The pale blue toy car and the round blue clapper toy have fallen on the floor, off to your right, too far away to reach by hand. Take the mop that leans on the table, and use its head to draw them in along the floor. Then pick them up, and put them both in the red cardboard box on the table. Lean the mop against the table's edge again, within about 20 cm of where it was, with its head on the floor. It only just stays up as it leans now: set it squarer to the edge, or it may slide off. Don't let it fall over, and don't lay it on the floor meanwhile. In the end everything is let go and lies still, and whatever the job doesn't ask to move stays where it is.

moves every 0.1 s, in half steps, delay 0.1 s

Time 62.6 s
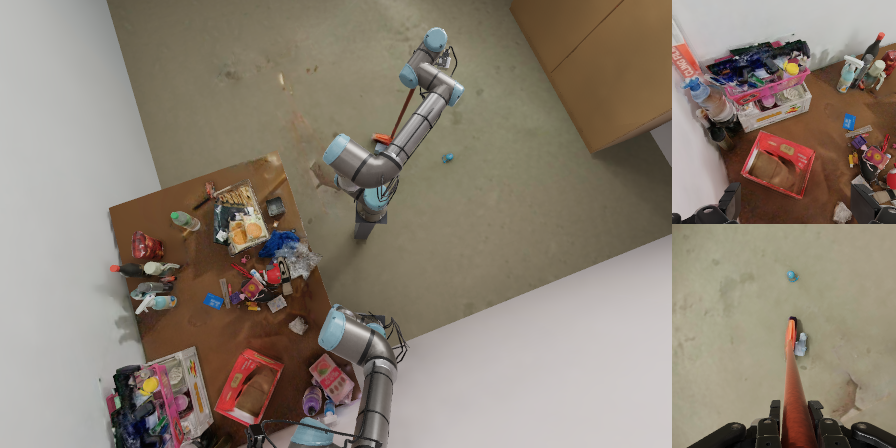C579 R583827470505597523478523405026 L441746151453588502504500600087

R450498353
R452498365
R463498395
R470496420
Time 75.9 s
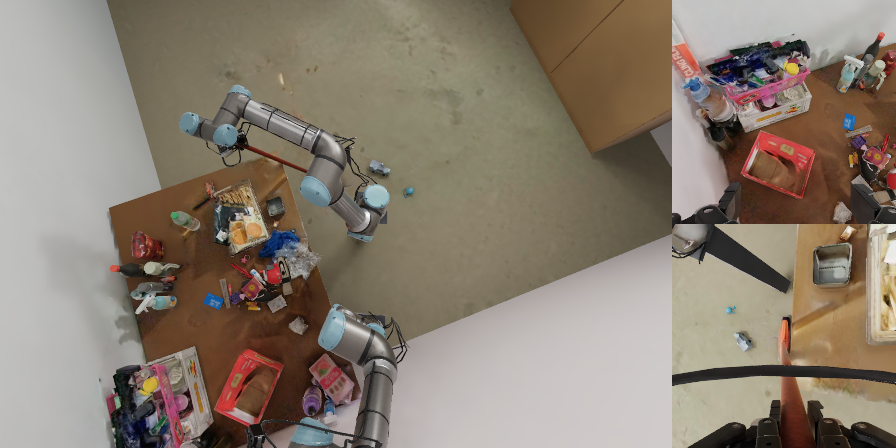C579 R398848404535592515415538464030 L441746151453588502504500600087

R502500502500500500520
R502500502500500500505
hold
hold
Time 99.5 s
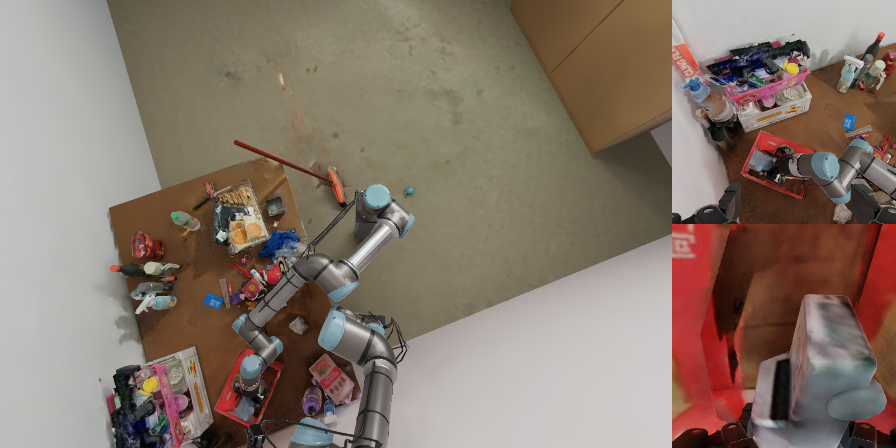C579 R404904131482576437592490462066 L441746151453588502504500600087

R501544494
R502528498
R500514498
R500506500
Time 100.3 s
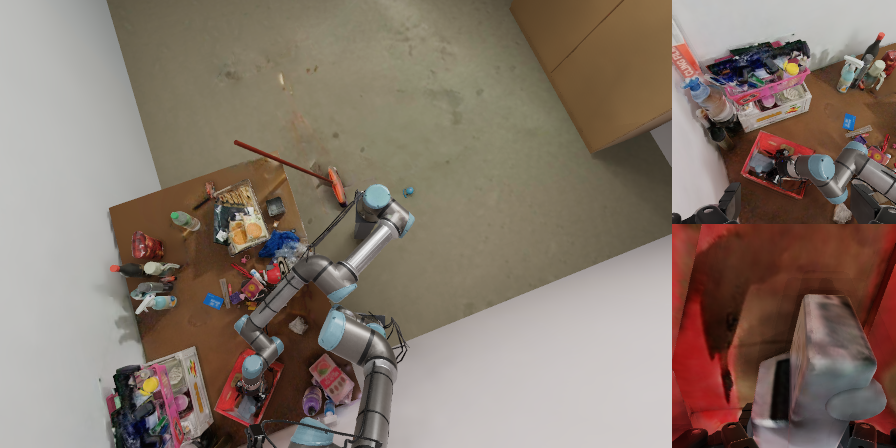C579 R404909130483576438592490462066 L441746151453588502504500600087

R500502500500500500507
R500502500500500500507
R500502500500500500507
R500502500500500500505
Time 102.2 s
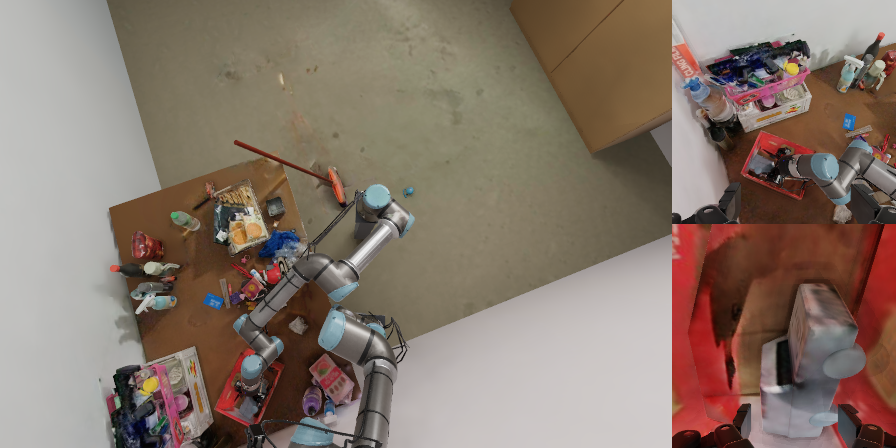C579 R406899133483577439592490462073 L441746151453588502504500600087

R525360617509510496514
R534390658513516493514
R541416690516520490514
R548436711518524490500
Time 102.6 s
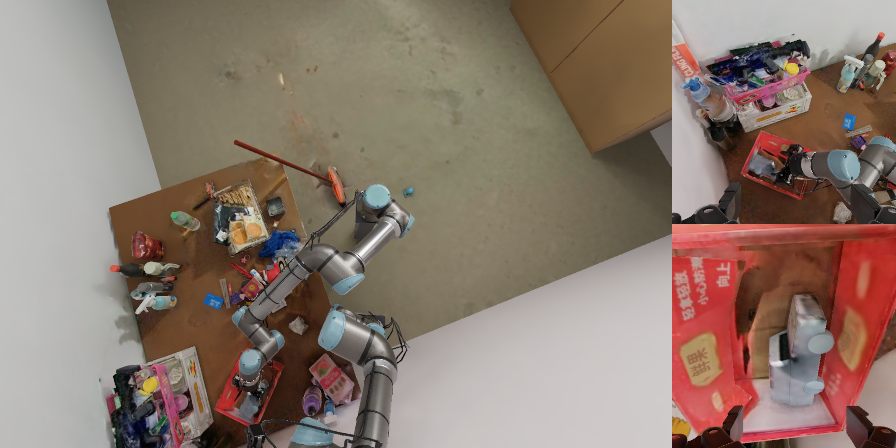C579 R409884148482580443590490457087 L441746151453588502504500600087

R550448722518526490500
R552454730520526488500
R552456732520526488500
R555458734520526488500
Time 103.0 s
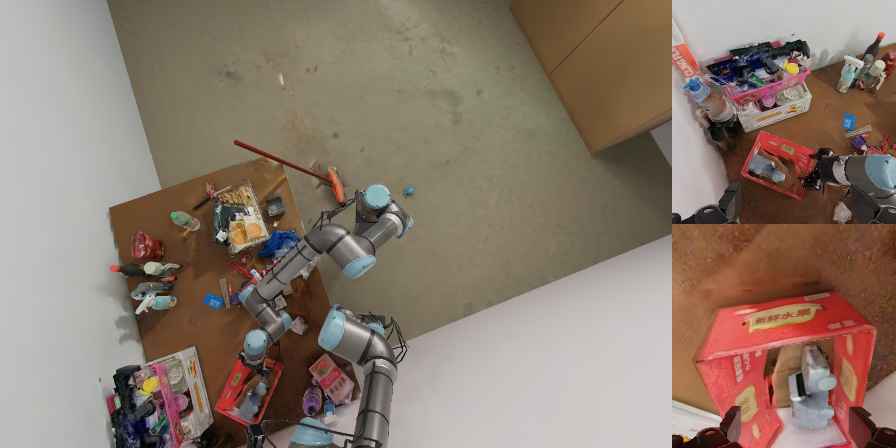C579 R415878174481586452584489447087 L441746151453588502504500600087

R555460734520526488500
R555460734520526488500
R555460734520528488500
R555460734520528488500
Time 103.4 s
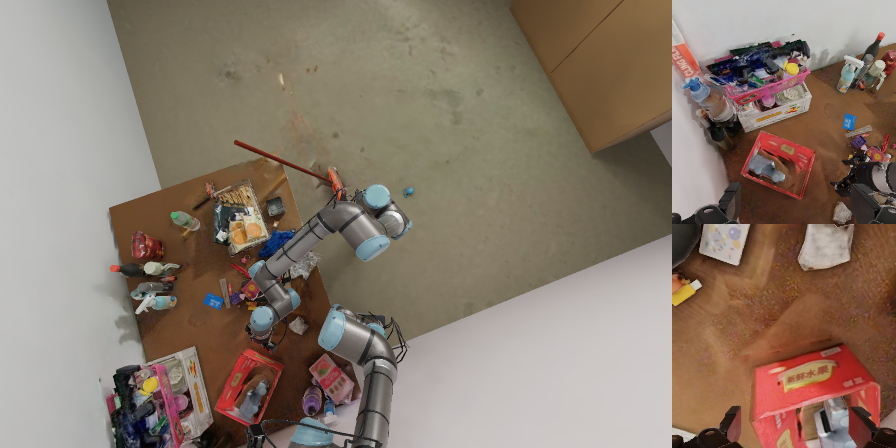C579 R421874202481590462577490437087 L441746151453588502504500600087

R555460734520528488500
R555460734520528488500
R555462734520526488500
R554462732520526488500
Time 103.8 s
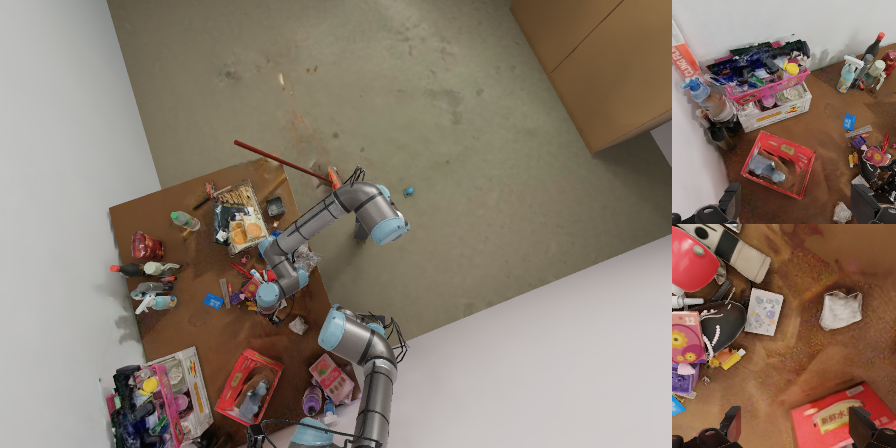C579 R427869231482594472569491428087 L441746151453588502504500600087

R554462732520526488500
R554462732520526488500
R554462732520528488500
R556462729520526488500
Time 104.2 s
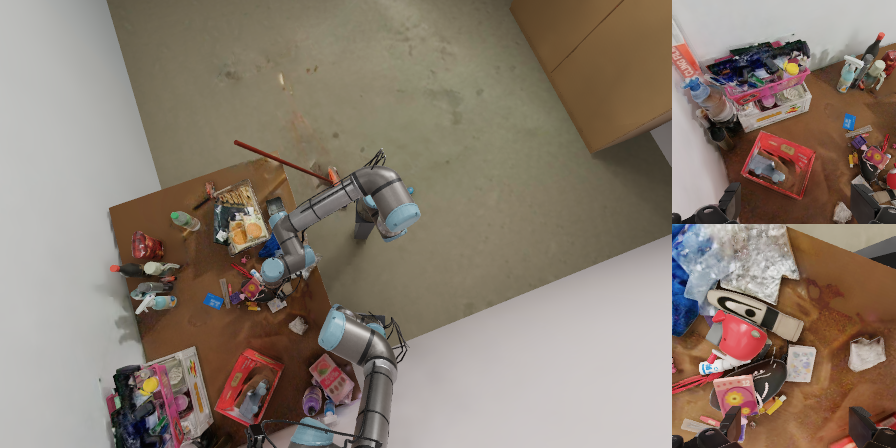C579 R434865258485597482560494420087 L441746151453588502504500600087

R555462727520526488500
R551466706518524488500
R546468684516522490500
R535476644512516491500
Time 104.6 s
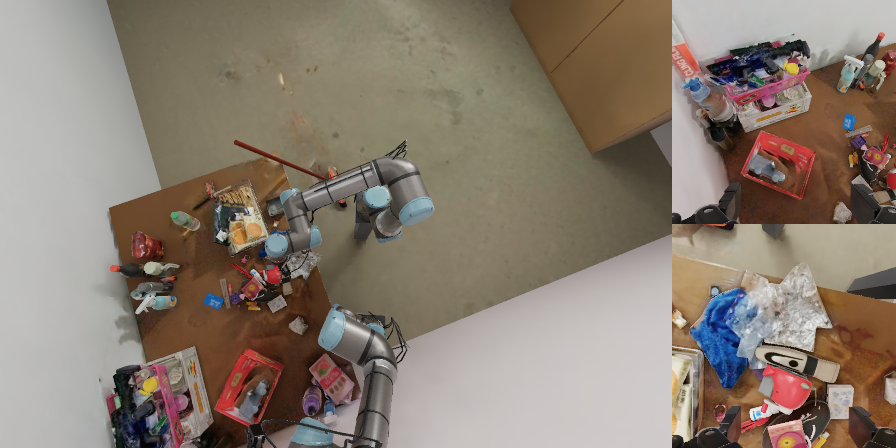C579 R440861285489599491551498414087 L441746151453588502504500600087

R528480609509512494500
R517486570505508497500
R511490543
R507494523
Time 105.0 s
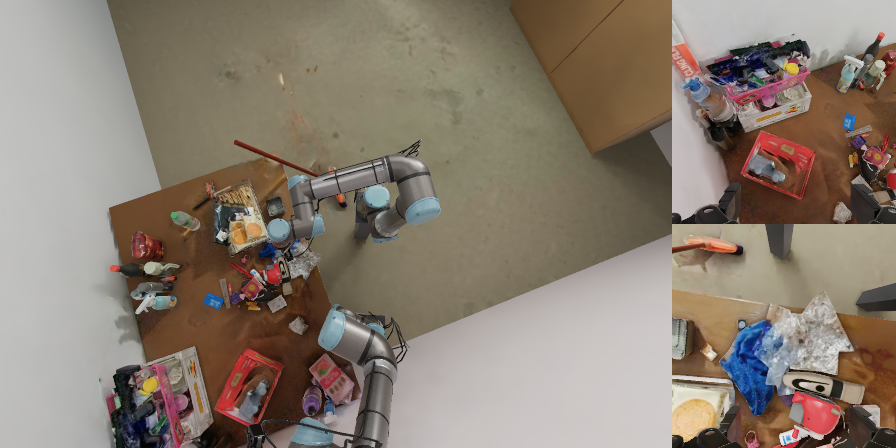C579 R443859297491599495546500411087 L441746151453588502504500600087

R503496512
R501496506
R501496504
R500496502
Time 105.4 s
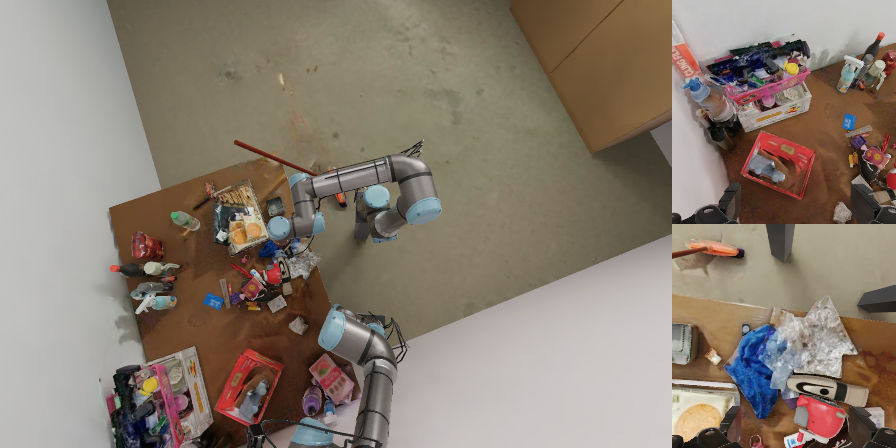C579 R443859298491599495546500411087 L441746151453588502504500600087

R500496502
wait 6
R503504512500504500500
R506506525500506498500
R511508561500516498500
R518510594499526496500
R529512641499538496500
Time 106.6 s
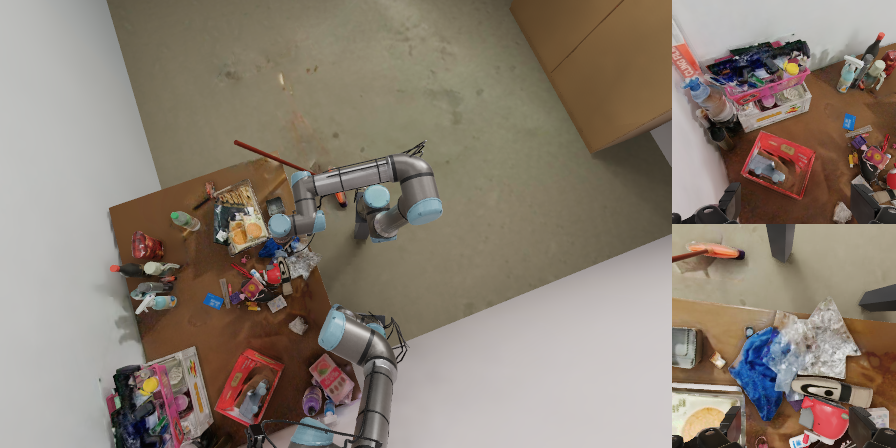C579 R444859303491600496542500409087 L441746151453588502504500600087

R537512678499548496500
R543514706499556494500
R546516723499560494500
R550516733499564494500
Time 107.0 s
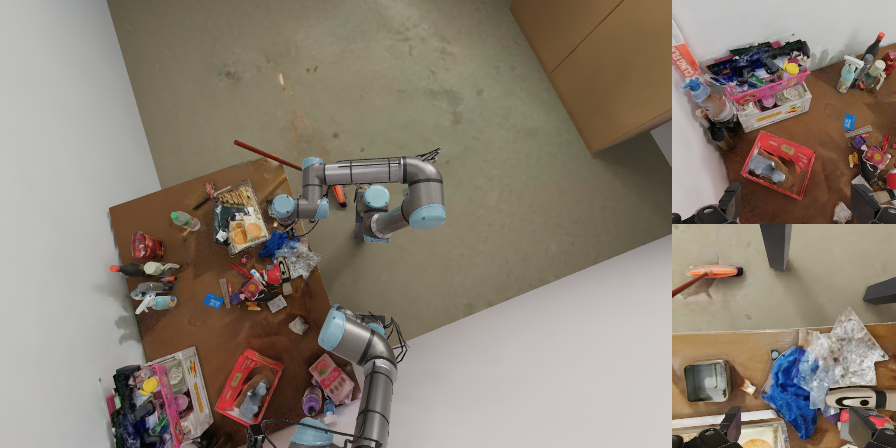C579 R448860325492600497523499403087 L441746151453588502504500600087

R551516736499564494500
R554518738499566494500
R558520737499566494500
R563528736499568494500
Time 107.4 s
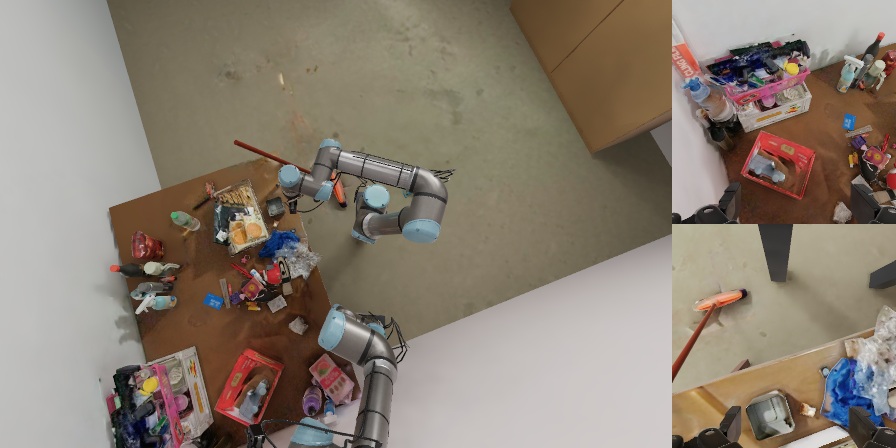C579 R453862354494600499496498400087 L441746151453588502504500600087

R569534733499570494500
R580544728499572494500
R588552725499574494500
R600566716499576494500
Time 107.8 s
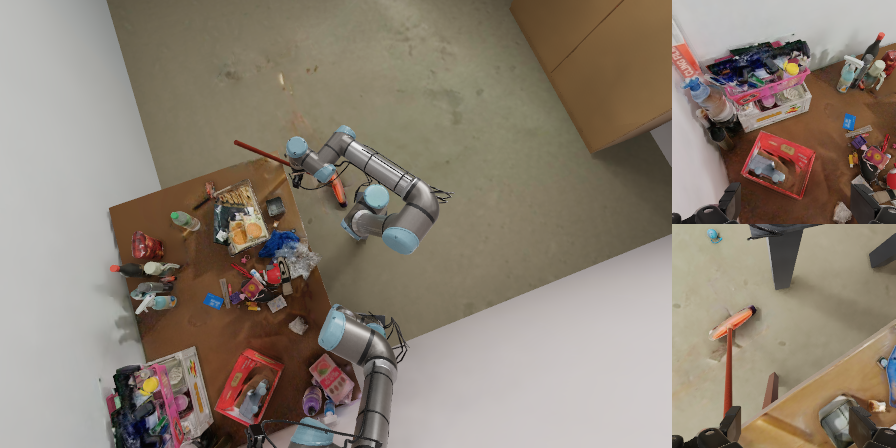C579 R461866383496600500467498406087 L441746151453588502504500600087

R609576708499578494500
R622592695499580496500
R630602685499582496500
R641614668499584496500
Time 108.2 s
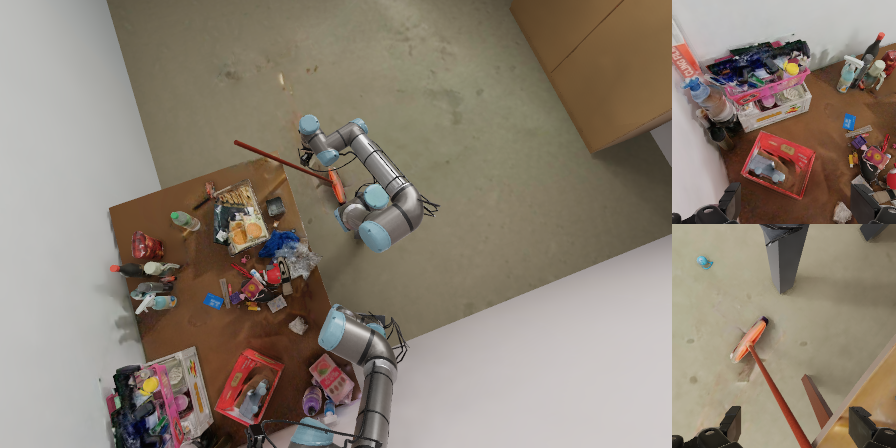C579 R474875408498600500438499422087 L441746151453588502504500600087

R648624654497584497500
R658634635498584498500
R663642620498582498500
R669650600500580498500
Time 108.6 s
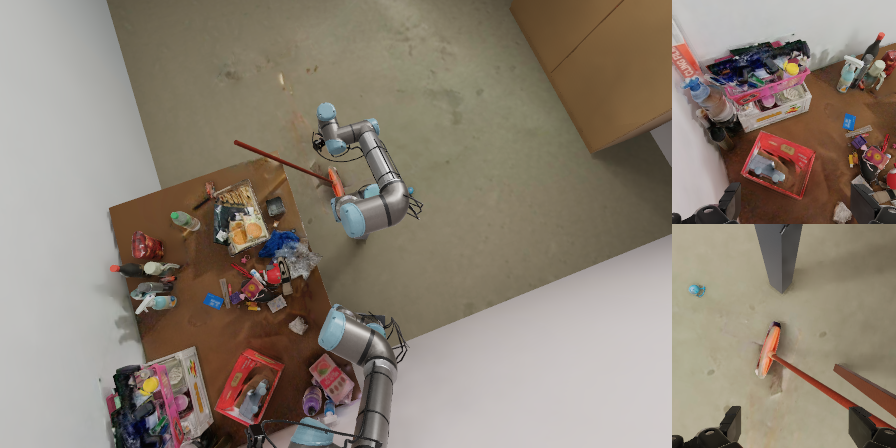C579 R492890426499600500415500448087 L441746151453588502504500600087

R672656585500578498500
R675662569500576498500
R676666556500574500500
R678668545500574500500
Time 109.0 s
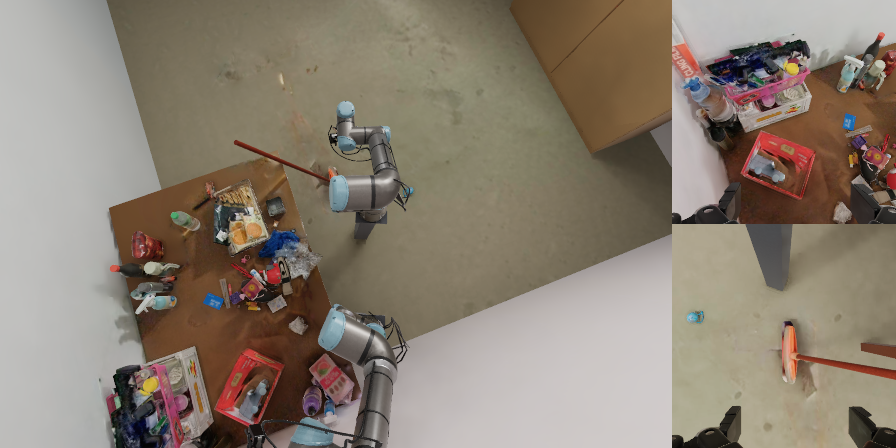C579 R513909437500600500402500478087 L441746151453588502504500600087

R678670537500572500500
R677670533500572500500
R676670529498572500500
R676670529498570500500
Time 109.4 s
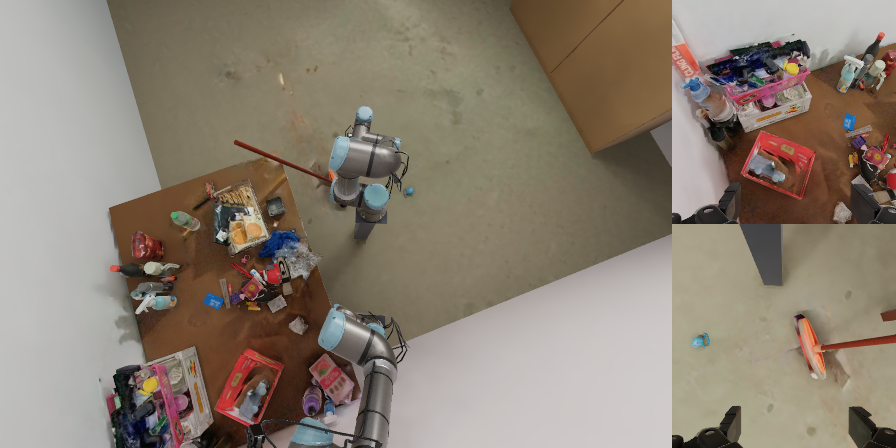C579 R535930443500600500400500508087 L441746151453588502504500600087

R676670527498570500500
R673674526500570500500
R673676526500570500500
R671678524500568500500
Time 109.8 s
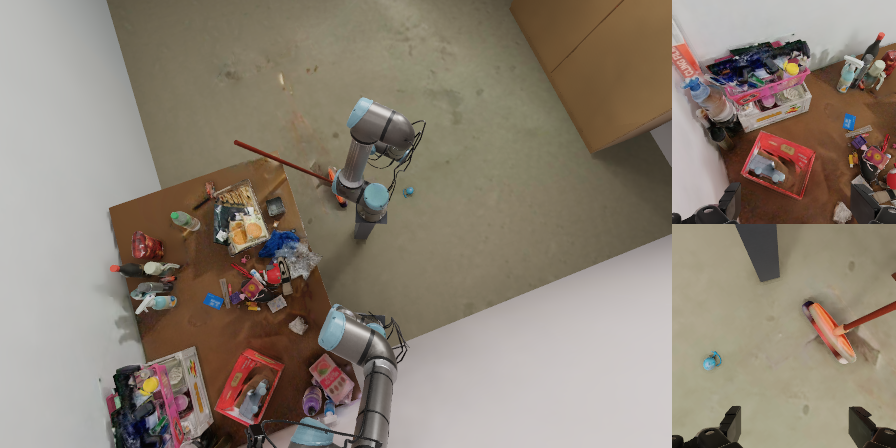C579 R556950447500600500407500537087 L441746151453588502504500600087

R670682520500568500500
R665686515500566500500
R662690510500564500500
R659694504500560500500
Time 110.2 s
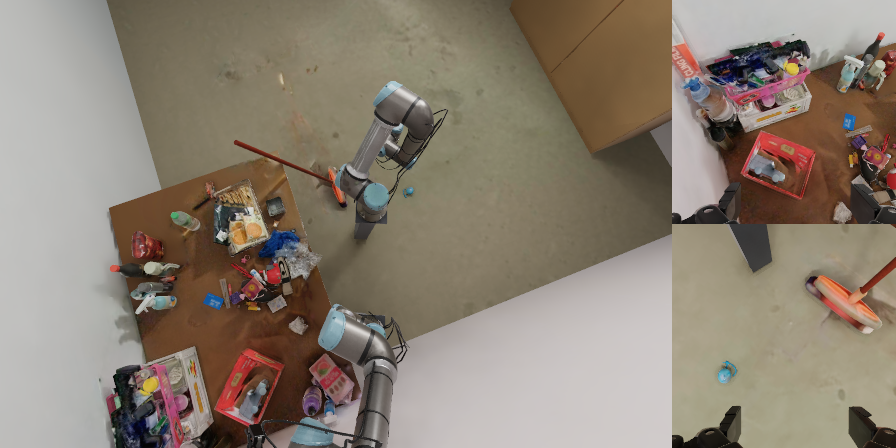C579 R576972450500600500421500561087 L441746151453588502504500600087

R653696499500558500500
R648700492500556500500
R645704487500554500500
R637708481500552500500
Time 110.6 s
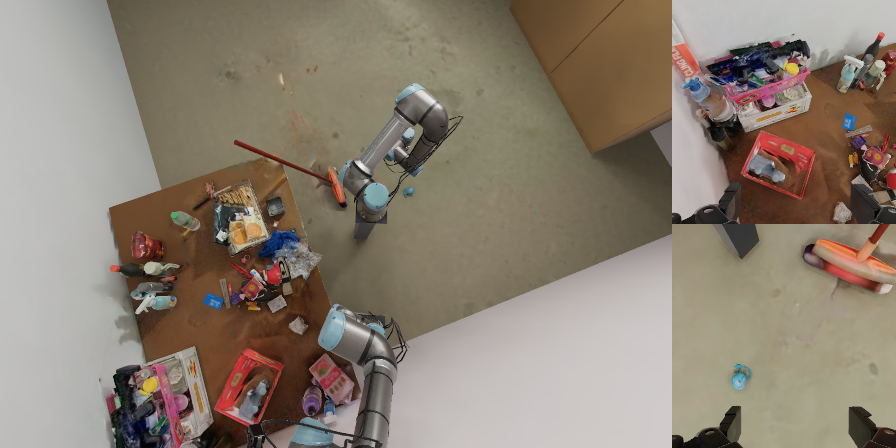C579 R595995450500600500438500578087 L441746151453588502504500600087

R632710475500550500500
R624714467500546500500
R619716462500542500500
R613720455500540500500
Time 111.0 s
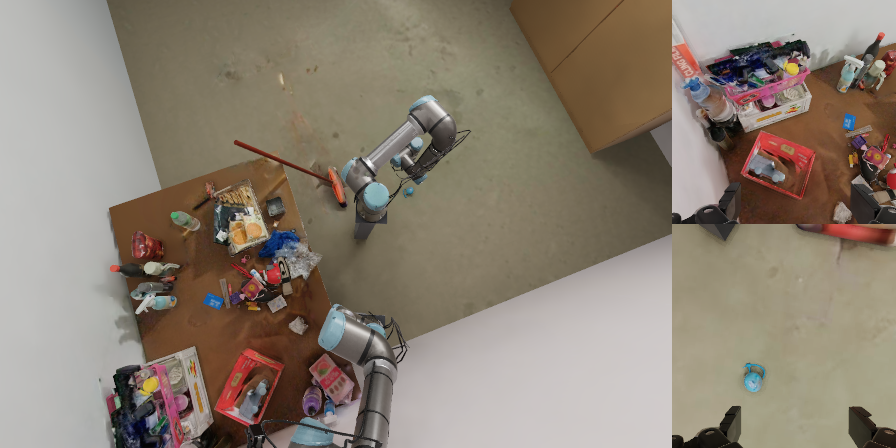C579 R613999447500600500457500590087 L441746151453588502504500600087

R608720452500538500500
R604722451500536500500
R600724450500536500500
R588728452500532500500
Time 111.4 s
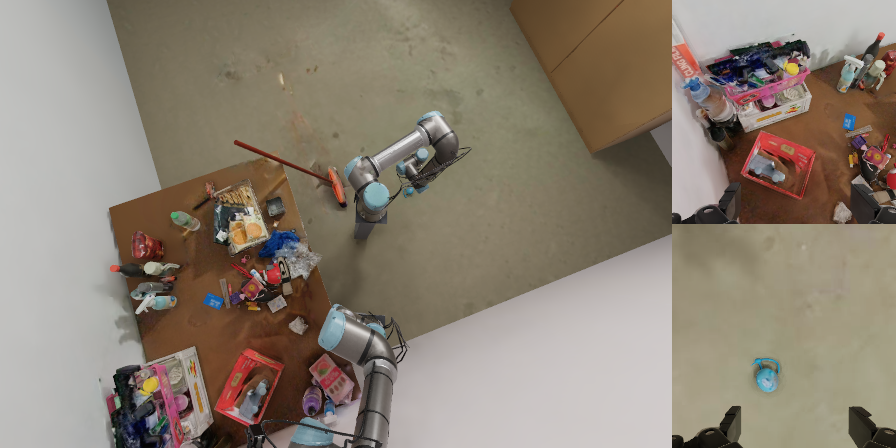C579 R627999441500600500471500596087 L441746151453588502504500600087

R580732456500528500500
R564736464500524502500
R551738471500518502500
R532720479500514502500
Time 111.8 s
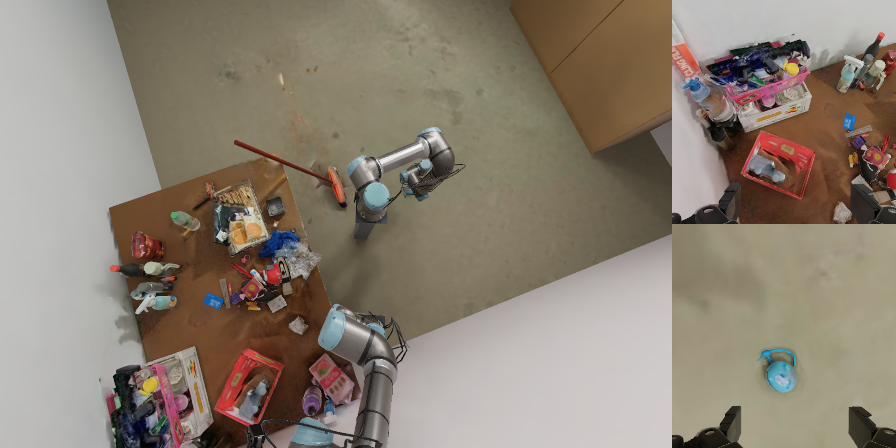C579 R635999437500600500481500598087 L441746151453588502504500600087

R517700486500508500500
R506658490
R501620494
R497578495
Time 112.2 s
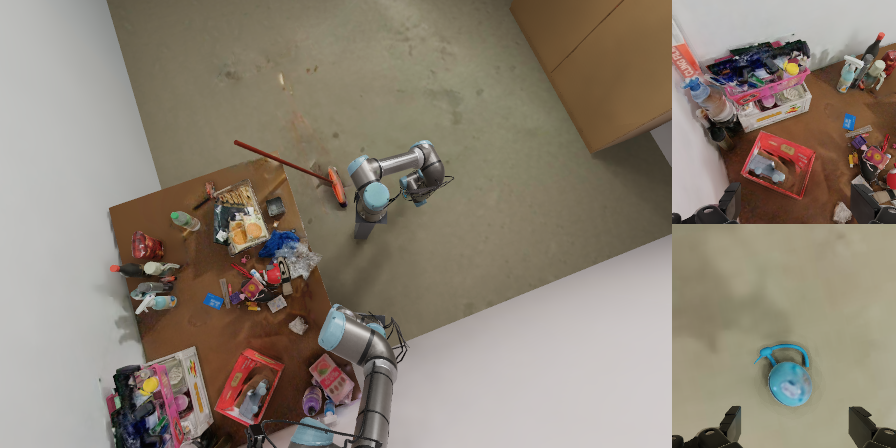C579 R638999436500600500484500599087 L441746151453588502504500600087

R497546497
R495526497
R495514497
R495508497
